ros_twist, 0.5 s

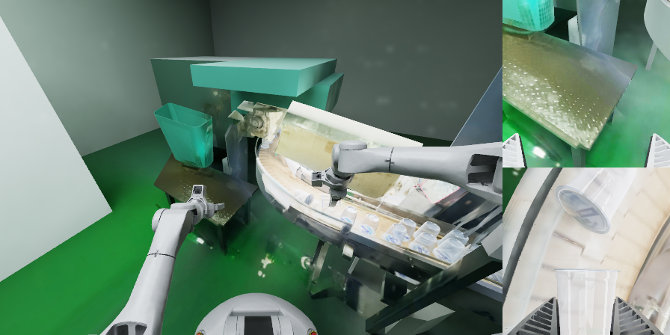R 502 -341 69, 39 -22 -89, 88 -21 43, 51. L 525 215 16, 78 -2 -62, -3 -100 0, 119. Base. Camera -115 23 640, 84 0 -54, -1 -100 0

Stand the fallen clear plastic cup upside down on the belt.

right_twist: {linear: {x: 0.017, y: -0.014, z: 0.014}, angular: {x: -0.56, y: 0.03, z: 0.42}}
right_gripper: {position: 0.046}
left_twist: {linear: {x: 0.000, y: 0.000, z: 0.000}, angular: {x: 0.00, y: 0.00, z: 0.00}}
left_gripper: {position: 0.119}
cmd_vel: {linear: {x: 0.000, y: 0.000}, angular: {z: 0.000}}
